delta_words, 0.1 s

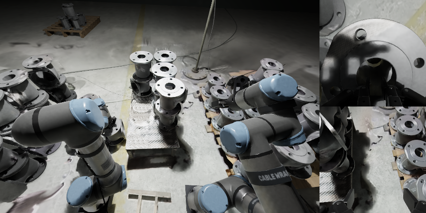R 333 487 406, 0 88 48, 100 2 -3, 87. L -379 923 531, 0 100 0, 71 0 70, 23. Camera 1112, 2 77 64, 100 -3 0

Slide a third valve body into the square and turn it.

R open 1 L right 6 down 2 near 8 tipnear 1 ccw 3 open 1
